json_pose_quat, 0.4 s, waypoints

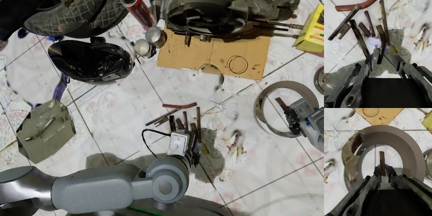R 381 -343 21, 33 30 -90, 69 -73 1, 14. L 211 -60 52, 10 -2 -99, -4 -100 1, 45. Camera 334 -150 864, 0 24 -97, 14 -96 -24
{"right": {"position": [0.381, -0.343, 0.021], "rotation": [0.082, -0.905, -0.360, -0.213], "gripper": 0.014}, "left": {"position": [0.211, -0.060, 0.052], "rotation": [0.007, 0.998, -0.021, 0.051], "gripper": 0.045}}

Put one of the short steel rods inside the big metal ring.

{"right": {"position": [0.379, -0.343, 0.015], "rotation": [0.083, -0.904, -0.363, -0.210], "gripper": 0.000}, "left": {"position": [0.214, -0.059, 0.045], "rotation": [0.005, 0.998, -0.020, 0.054]}}
